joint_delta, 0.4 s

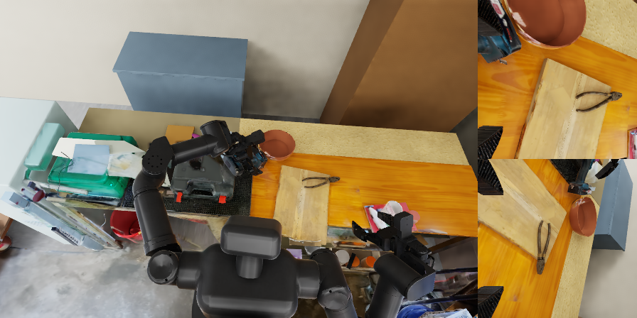R joints 28 -25 -74 -152 -8 74 87, 263 -438 233, 74 32 -59, 39 -92 -1, 105. L joints 78 154 73 -84 75 35 -31, 527 -45 133, 7 -60 -80, -99 -16 3, 105. Camera -128 35 1239, 52 2 -85, 7 -100 2

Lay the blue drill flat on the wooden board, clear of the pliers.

L479550544710460694301500
